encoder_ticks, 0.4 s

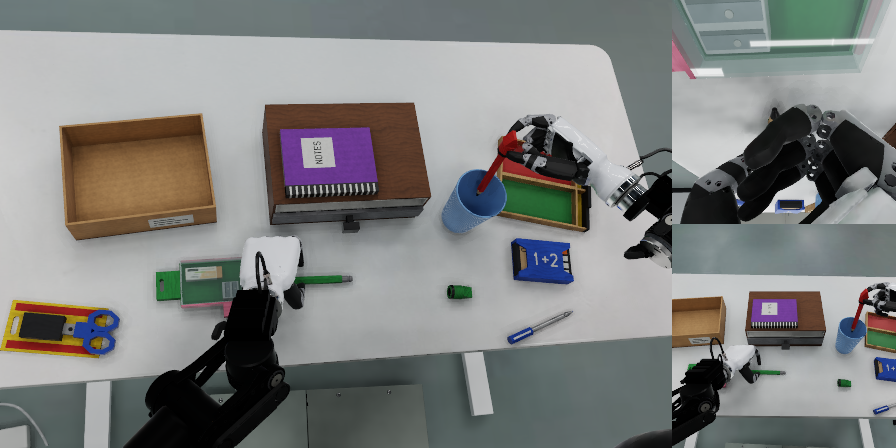R joints 54 -38 14 51 -33 18 24, 526 -183 196, 11 98 17, 98 -8 -18, 19, tips -45 124 183, -48 166 202, -49 123 148, -68 130 138, -87 137 128. L joints -15 11 -46 -95 118 -15 39, 383 96 17, 3 -61 -79, 100 4 1, 26, tips 36 113 189, 39 175 200, 43 125 148, 65 130 140, 85 134 133. Camera 136 203 911, 34 -17 -92, -4 -99 17
2663,1617,2213,2625,1668,2250,2318,19,-45,124,183,-48,166,202,-49,123,148,-68,130,138,-87,137,128,1880,2178,1519,972,3391,1883,2495,26,36,113,189,39,175,200,43,125,148,65,130,140,85,134,133

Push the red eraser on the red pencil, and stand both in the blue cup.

2625,1668,2201,2554,1643,2246,2377,0,-45,124,183,-48,166,202,-49,123,148,-68,130,138,-87,137,128,1899,2156,1494,980,3421,1864,2479,32,36,113,189,39,175,200,43,125,148,65,130,140,85,134,133
